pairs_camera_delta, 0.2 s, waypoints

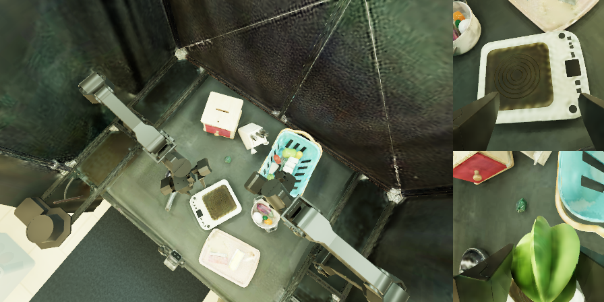R 117 114 769, -32 -29 90, 74 51 43, 38. L -111 136 803, 41 70 59, -89 45 9, 58. Camera 971, 0 -26 -96

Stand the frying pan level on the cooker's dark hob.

R: position x=+46 y=-29 z=+26 rotation rx=-11.6 ry=+10.5 rz=-2.1 grip=-10 | L: position x=-41 y=+12 z=+23 rotation rx=+12.5 ry=-1.5 rz=+13.5 grip=+1
